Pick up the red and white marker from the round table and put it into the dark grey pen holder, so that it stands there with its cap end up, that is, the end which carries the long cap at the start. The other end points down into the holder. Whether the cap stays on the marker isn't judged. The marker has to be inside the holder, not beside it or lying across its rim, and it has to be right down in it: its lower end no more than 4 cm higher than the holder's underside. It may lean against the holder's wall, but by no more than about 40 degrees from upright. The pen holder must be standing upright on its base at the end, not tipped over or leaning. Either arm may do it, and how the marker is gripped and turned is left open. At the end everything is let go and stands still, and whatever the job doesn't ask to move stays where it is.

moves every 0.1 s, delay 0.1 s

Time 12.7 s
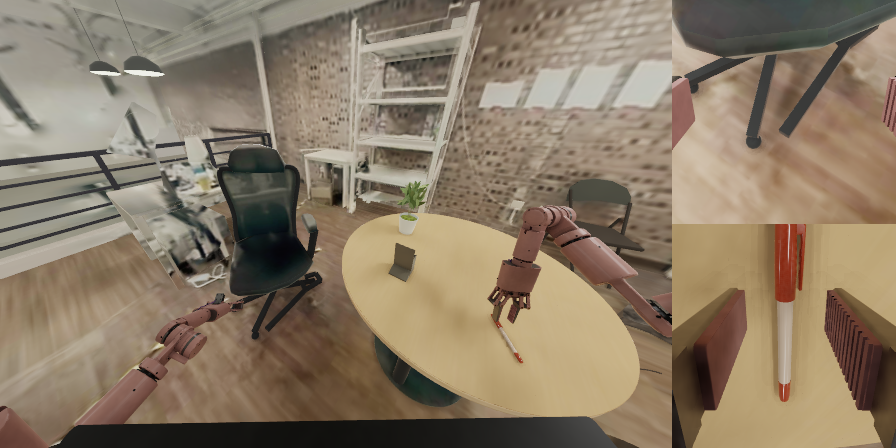C532 R636647340499597475599498489037e660585305 L390684383497565576600502502081e388632254 E500530

R501505500
R500505500499500500500
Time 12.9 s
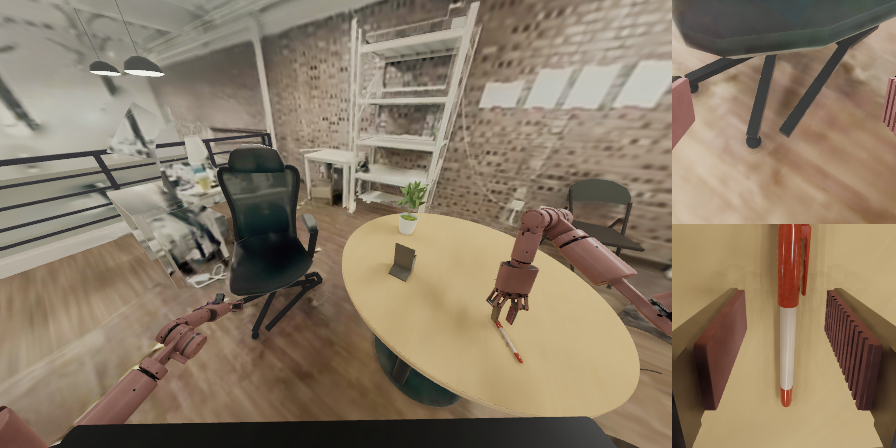C532 R636648340498596473599499489037e660584305 L390684383497565576600502502081e388632254 E500530

R500505500
R500504500
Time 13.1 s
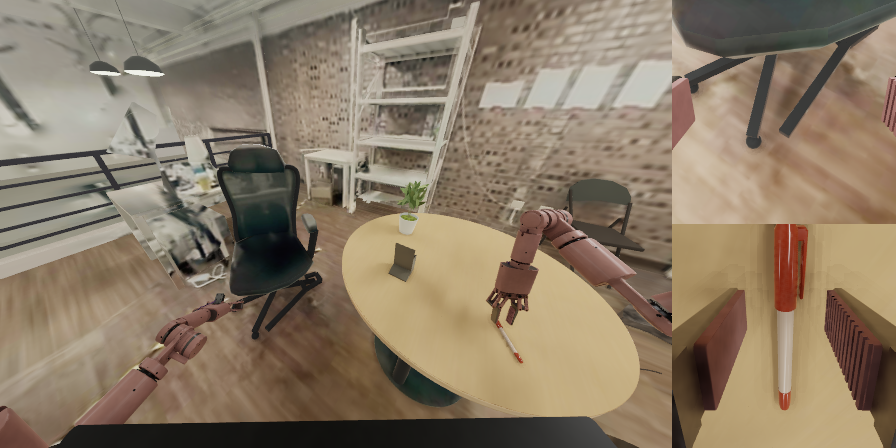C532 R636649340498596473599499489037e660585305 L390684383497565576600502502081e388632254 E500530

R500503499
R500503500499500500500
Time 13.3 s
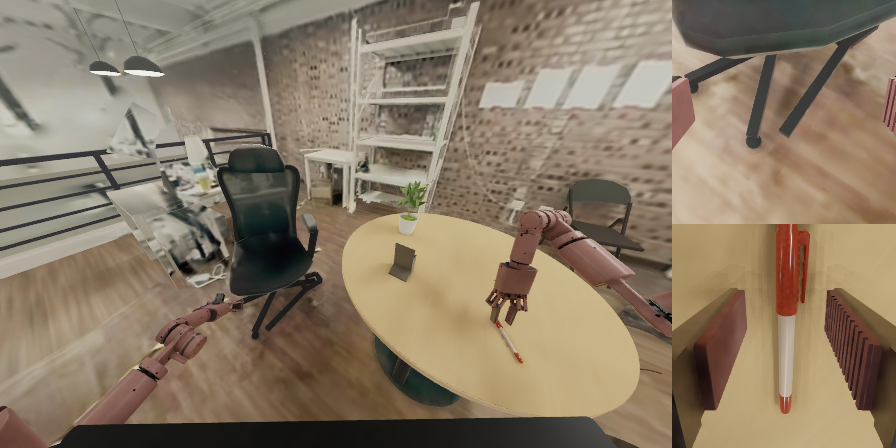C532 R636650340498596473599499489037e660585305 L390684383497565576600502502081e388632254 E500530

R500503500
R499503500
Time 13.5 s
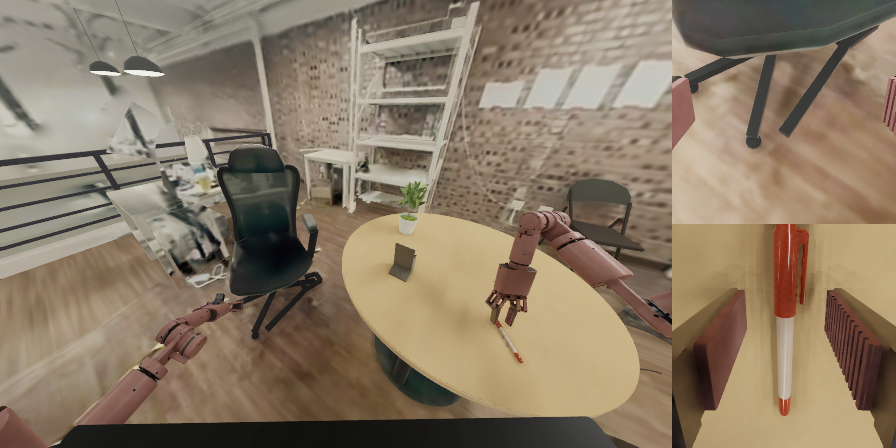C532 R636651340498596472599499489037e659585305 L390684383497565576600502502081e388632254 E500530

R500503500
R500503500
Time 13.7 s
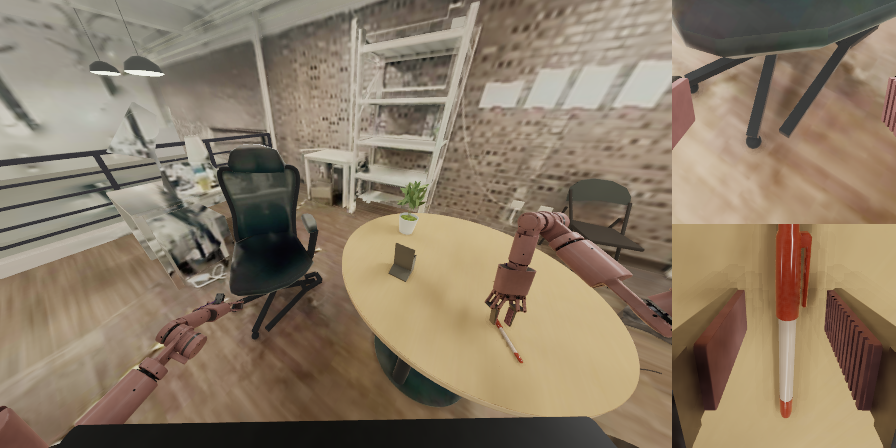C532 R636651340498596472599499489037e659585305 L390684383497565576600502502081e388632254 E500530

R500503500499500500500
R500503500
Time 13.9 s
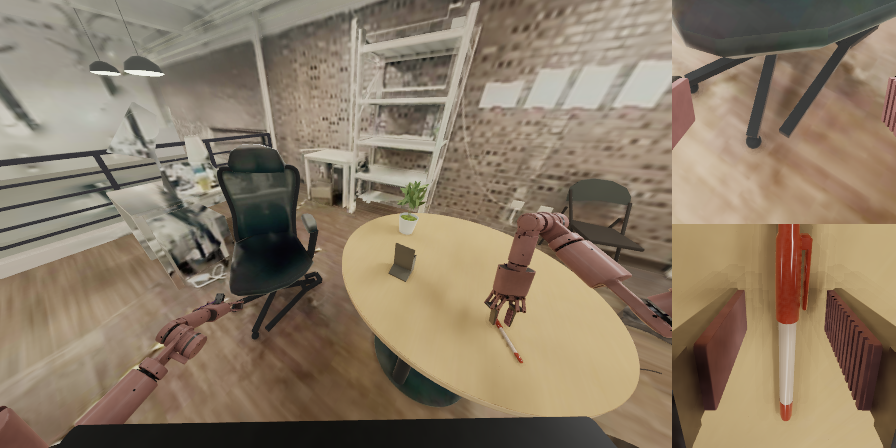C532 R636652340498596472599499489037e659586305 L390684383497565576600502502081e388632254 E500530

R500502500
R500502500
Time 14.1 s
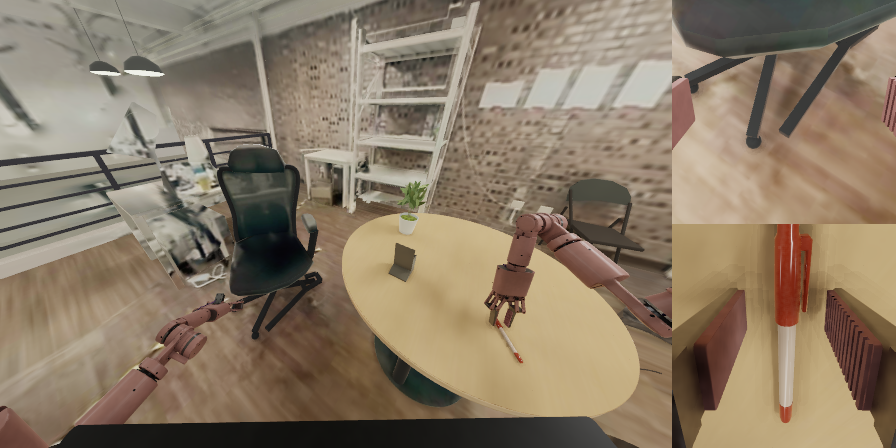C532 R636653340498596471599499489037e659586305 L390684383497565576600502502081e388632254 E500530

R500503500499500500500
R500503500
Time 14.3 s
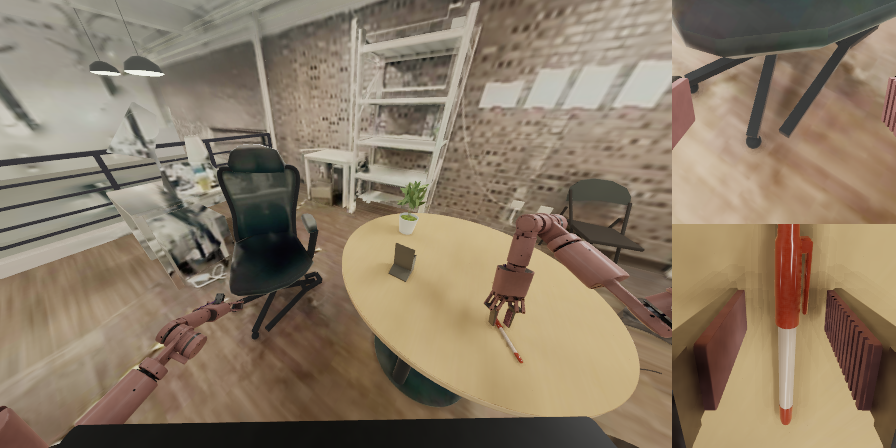C532 R636653340498596471599499489037e659586305 L390684383497565576600502502081e388632254 E500530

hold
hold
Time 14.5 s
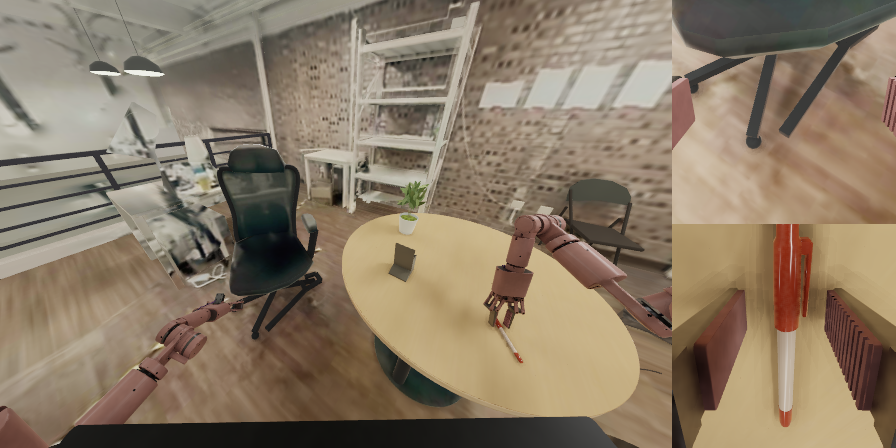C532 R636654340498596470599499488037e658586305 L390684383497565576600502502081e388632254 E500530

hold
hold
R500500500500500500464
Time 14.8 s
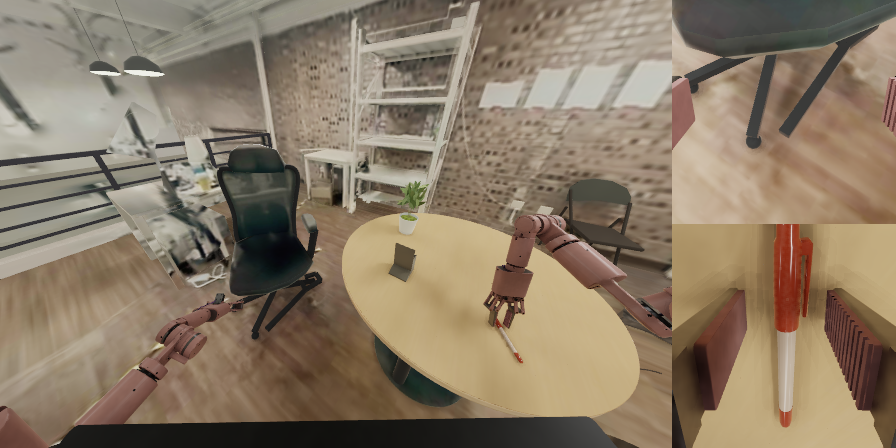C532 R636654340498596470599499488037e658586305 L390684383497565576600502502081e388632254 E500530

R500500500500500500464
R500500500500500500476
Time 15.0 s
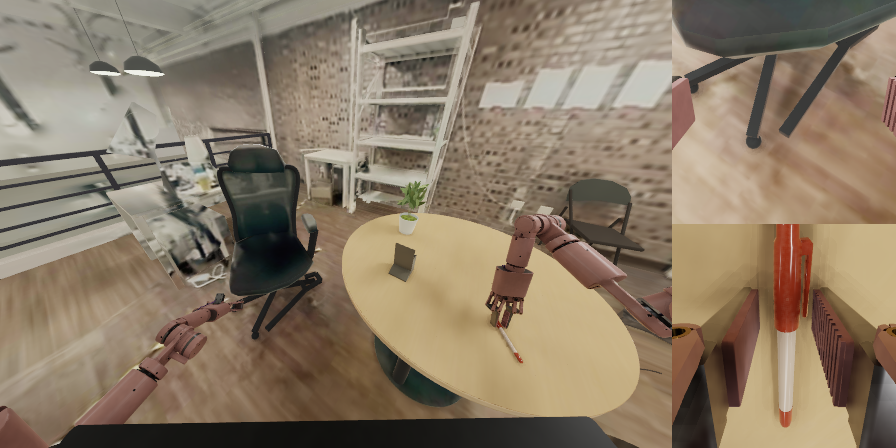C532 R636654340498596470599499488019e658586305 L390684383497565576600502502081e388632254 E500530

R500500500500500500488
R500500500500500500488
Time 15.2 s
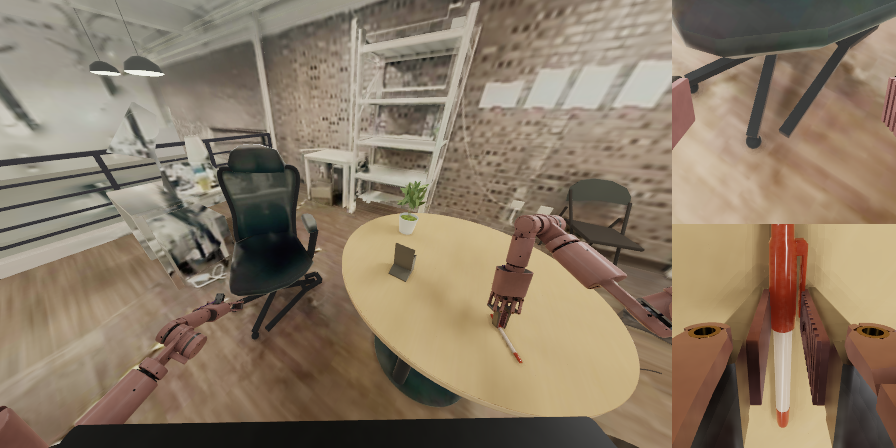C532 R636654340498596470599499488014e658586305 L390684383497565576600502502081e388632254 E500530

R500500500500500500488
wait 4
R498486503504496500490
R496472507509493499490
R494470512513490499490
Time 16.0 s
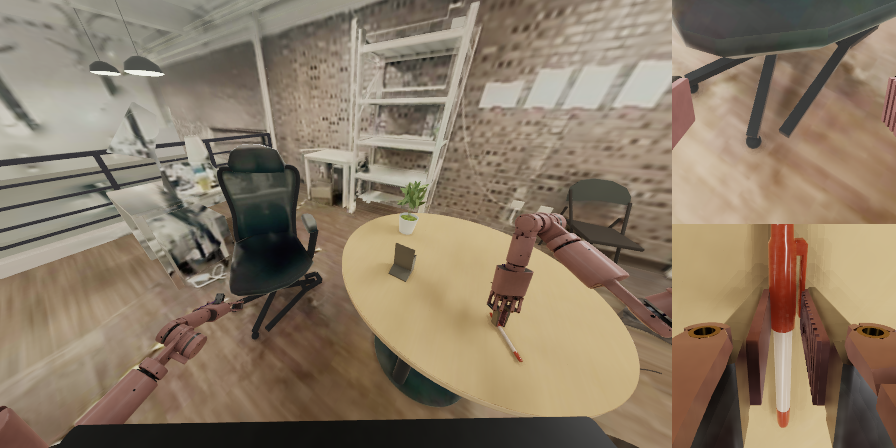C532 R635652340499596472600499491014e659586305 L390684383497565576600502502081e388632254 E500530

R492474514514488499490
R490475518514489500490
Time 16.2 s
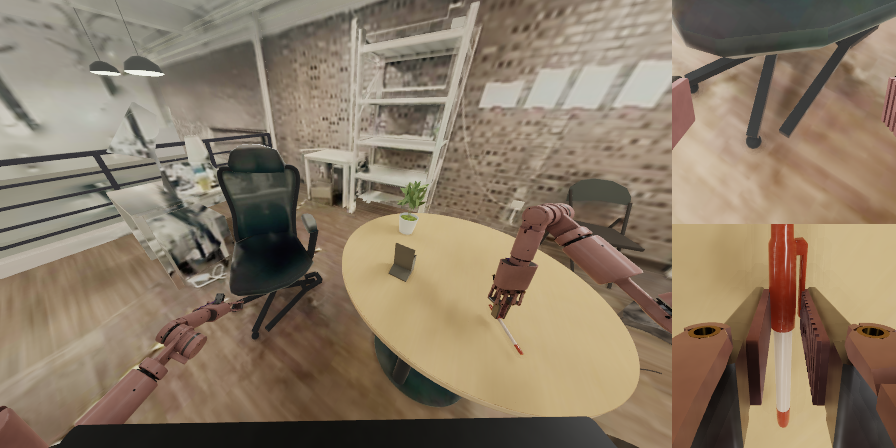C532 R634645342501598481600499499014e661583304 L390684383497565576600502502081e388632254 E500530

R488475521514489501490
R485476523515489501490
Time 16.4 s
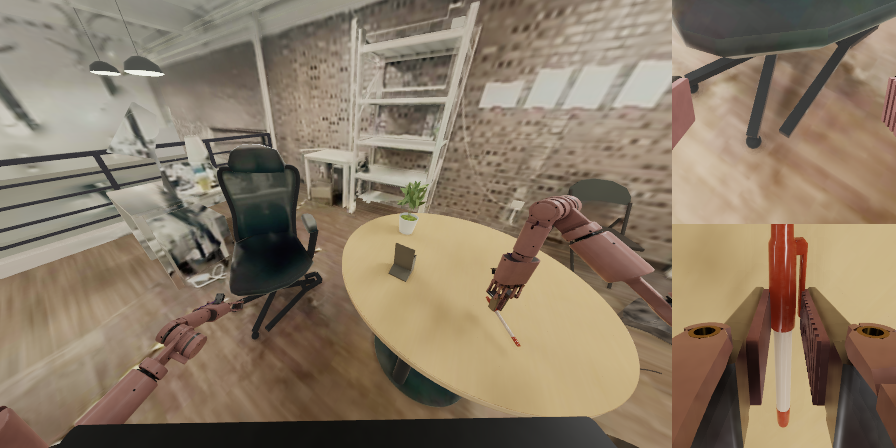C532 R631639347501600494600499509014e663581304 L390684383497565576600502502081e388632254 E500530

R484476525515488501490
R482476527514488502490
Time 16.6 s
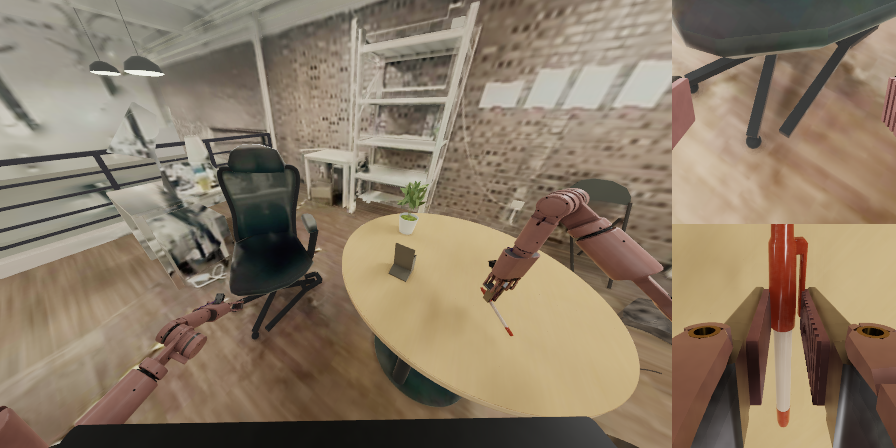C532 R628634352500600505598499517014e664579304 L390684383497565576600502502081e388632254 E500530

R481477529514489503490
R479477530514489504490
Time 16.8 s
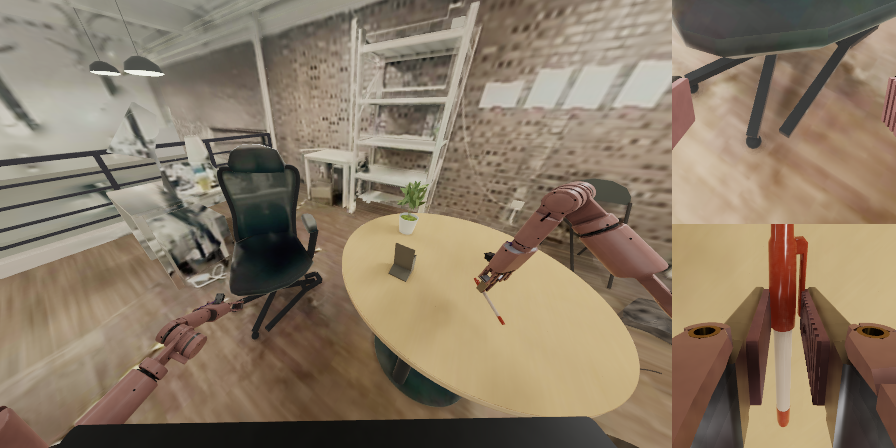C532 R623629358497599516597499526014e664578304 L390684383497565576600502502081e388632254 E500530

R479477530514488505490
R485484522510492504490
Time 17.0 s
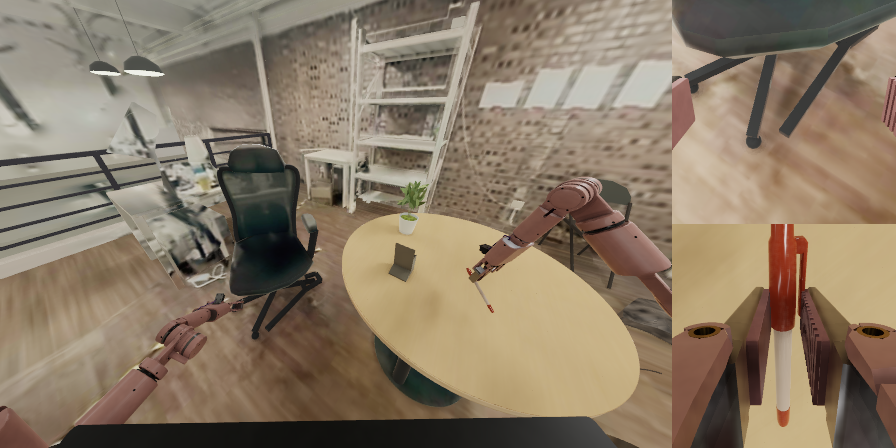C532 R620626363494597523595499532014e664578305 L390684383497565576600502502081e388632254 E500530

R492492512505496502490
R493493510504496502490
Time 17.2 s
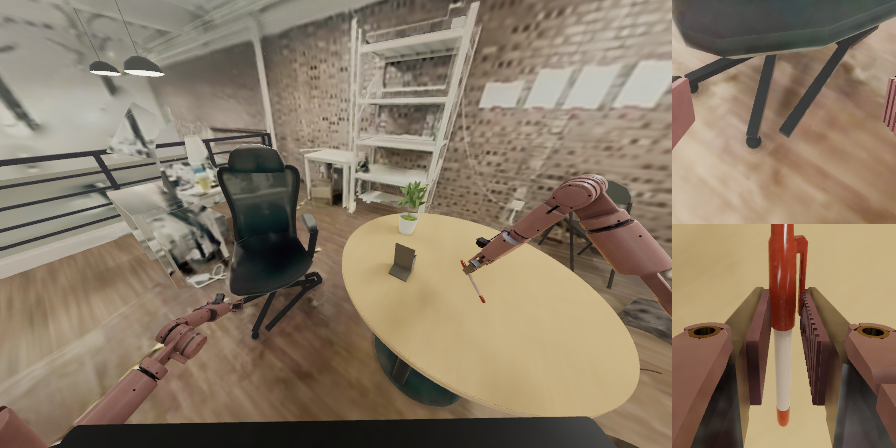C532 R616621368488595531592499538014e664578305 L390684383497565576600502502081e388632254 E500530

R493493510504496502490
R493493510504497502490
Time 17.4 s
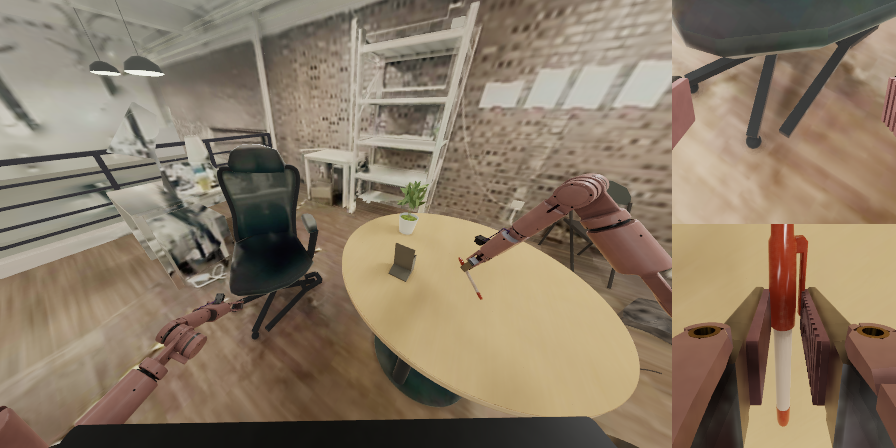C532 R615620371486593533591499542014e664578305 L390684383497565576600502502081e388632254 E500530

R493493510504497502490
R495495507503498501490
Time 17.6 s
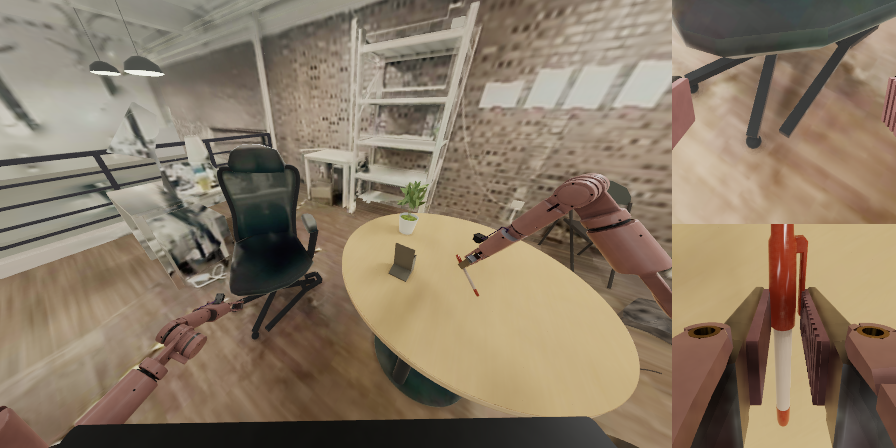C532 R614619372484592535590499544014e663578305 L390684383497565576600502502081e388632254 E500530

R495495507503497501490
R494494509504496502490
